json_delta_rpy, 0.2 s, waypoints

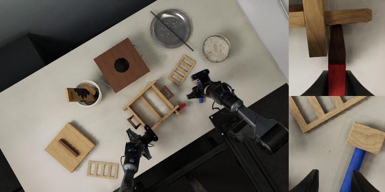R 253 -248 78, 28 5 -96, -13 -99 -9, 33. L 176 105 35, 0 -13 -99, -99 -12 1, 16. Camera 247 52 1331, 8 -5 -100, -52 -86 0

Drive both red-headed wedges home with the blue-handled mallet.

{"right": {"position": {"x": -2.0, "y": -14.1, "z": -5.9}, "rotation": {"roll": 0.7, "pitch": 0.2, "yaw": -8.2}, "grip": 0.34}, "left": {"position": {"x": 2.9, "y": -2.5, "z": 2.9}, "rotation": {"roll": -0.6, "pitch": -0.6, "yaw": 0.3}, "grip": 0.00}}
